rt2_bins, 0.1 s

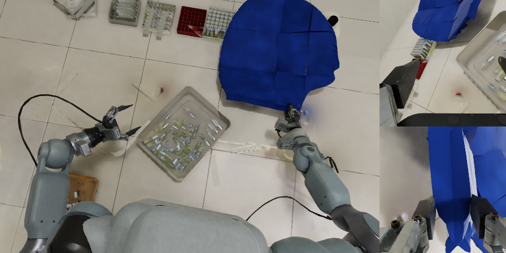R 561 -352 128, 85 16 -50, 51 -2 86, 35. L 348 256 343, 65 -66 -39, -73 -39 -56, 87. Camera 137 16 1331, 21 4 -98, 18 -98 0

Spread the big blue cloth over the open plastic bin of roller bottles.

0 128 128 128 128 128 128 251 127 128 128 128 129 128 37
